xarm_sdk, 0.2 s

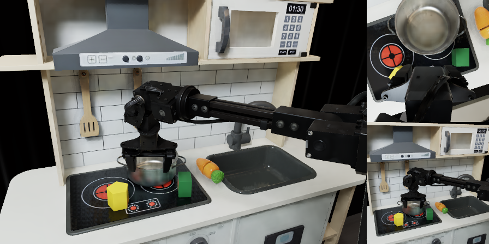R 335 144 82, 30 -13 -94, -40 -92 -1, 51. Camera -95 293 352, 83 -42 -37, -44 -90 3
arm.set_servo_cartesian([335.0, 143.8, 82.0, -179.7, -19.2, -23.4])
arm.set_gripper_position(834)

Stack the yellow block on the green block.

arm.set_servo_cartesian([338.2, 166.3, 74.2, -180.0, -13.4, -22.2])
arm.set_gripper_position(850)
